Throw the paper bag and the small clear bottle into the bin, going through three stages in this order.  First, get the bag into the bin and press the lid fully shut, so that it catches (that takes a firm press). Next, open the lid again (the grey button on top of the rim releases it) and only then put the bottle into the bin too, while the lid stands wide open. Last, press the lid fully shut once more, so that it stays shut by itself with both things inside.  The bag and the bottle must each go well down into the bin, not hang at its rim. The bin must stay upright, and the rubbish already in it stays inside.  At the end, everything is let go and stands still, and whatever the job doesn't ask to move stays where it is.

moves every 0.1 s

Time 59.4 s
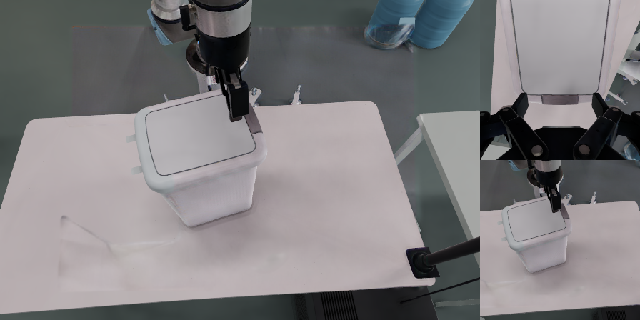C562 R498614345500600500529500404088

done
